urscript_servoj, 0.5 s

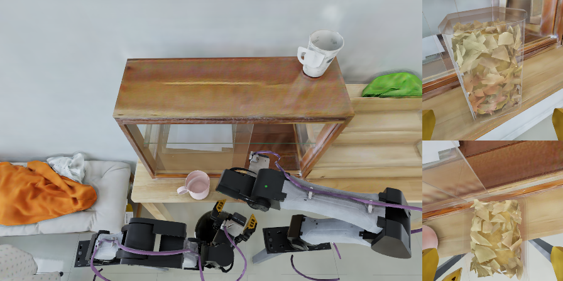R joints 66 65 51 -65 30 81, 157 -159 142, 52 -5 -85, -28 -95 -11, 89. L joints -97 131 47 69 -65 -6, 97 -124 48, 85 -51 -10, -52 -84 -12, 92. Camera -107 -43 889, 49 -1 -87, -6 -100 -3
servoj([1.1446, 1.1378, 0.8818, -1.1258, 0.5151, 1.4087]) # right
rq_move(11) # right
servoj([-1.6948, 2.2852, 0.8256, 1.2118, -1.1416, -0.1048]) # left
rq_move(2) # left

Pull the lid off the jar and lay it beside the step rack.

servoj([1.1445, 1.1372, 0.8851, -1.1258, 0.5112, 1.4059]) # right
rq_move(13) # right
servoj([-1.6782, 2.3866, 0.8910, 1.3237, -1.1557, -0.0694]) # left
rq_move(0) # left
